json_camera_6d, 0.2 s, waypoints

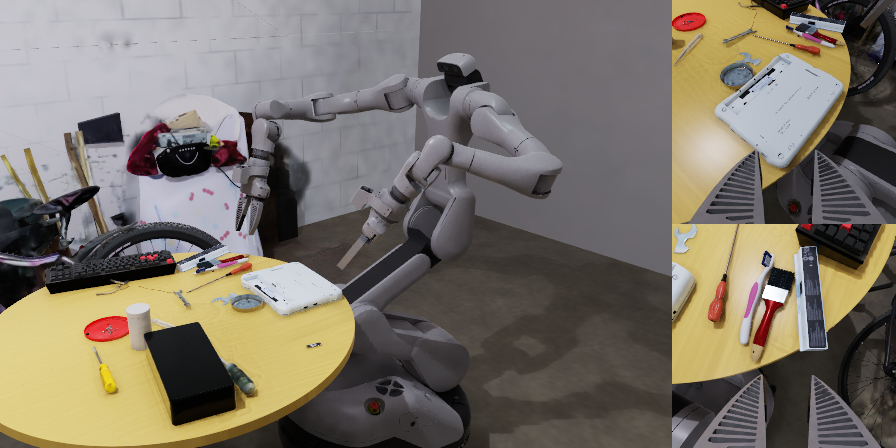R -304 16 2120, -22 97 7, -78 -22 59, 52. L 29 97 1758, -55 70 45, 31 -33 89, 63. Base. Camera 816, 0 -94 -34
{"right": {"position": [-0.304, 0.016, 2.120], "rotation": [-0.586, -0.069, -0.808, -0.781, -0.218, 0.585], "gripper": 0.052}, "left": {"position": [0.029, 0.097, 1.758], "rotation": [-0.773, -0.633, 0.040, 0.314, -0.327, 0.891], "gripper": 0.063}, "base": [0.000, 0.000, 0.000]}

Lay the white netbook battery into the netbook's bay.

{"right": {"position": [-0.304, 0.016, 2.120], "rotation": [-0.586, -0.068, -0.807, -0.781, -0.218, 0.585], "gripper": 0.052}, "left": {"position": [0.029, 0.097, 1.758], "rotation": [-0.774, -0.631, 0.040, 0.312, -0.327, 0.892], "gripper": 0.063}, "base": [0.010, 0.000, 0.004]}
